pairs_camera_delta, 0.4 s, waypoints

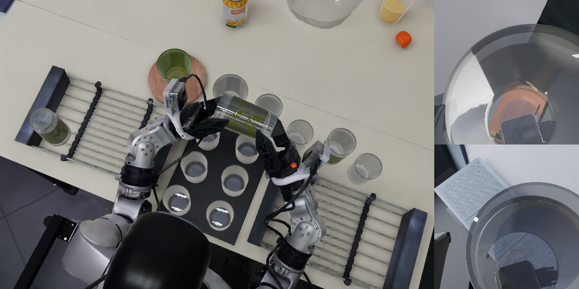R 87 -33 794, -43 -84 -33, 30 -48 83, 74. L 22 -61 802, 77 -19 -61, -35 66 -66, 61. Camera 1020, 0 -30 -95

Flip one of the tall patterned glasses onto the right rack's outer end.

R: position x=-5 y=-5 z=+1 rotation rx=-0.2 ry=+0.3 rz=+0.6 grip=-41 | L: position x=+0 y=+0 z=+0 rotation rx=-0.1 ry=-0.1 rz=+0.0 grip=-40
